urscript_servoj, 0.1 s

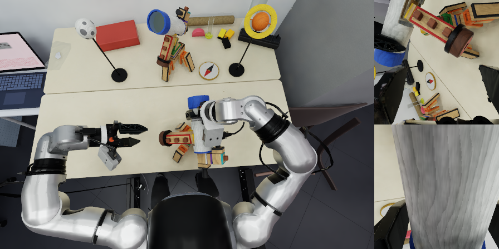R joints -109 -60 78 9 3 -48 68, 302 -43 215, 24 30 -92, -14 95 27, 68. L joints -102 91 -98 17 -34 -79 -50, 240 135 230, 10 -84 -54, -26 50 -83, 74. Camera 138 0 703, 27 -1 -96, -5 -100 0
servoj([-1.9007, -1.0534, 1.3582, 0.1604, 0.0437, -0.8421, 1.1880]) # right
rq_move(44) # right
servoj([-1.7833, 1.5901, -1.7052, 0.3035, -0.6008, -1.3780, -0.8647]) # left
rq_move(23) # left

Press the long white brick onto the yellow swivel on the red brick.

servoj([-1.8995, -1.0540, 1.3574, 0.1605, 0.0460, -0.8429, 1.1894]) # right
rq_move(108) # right
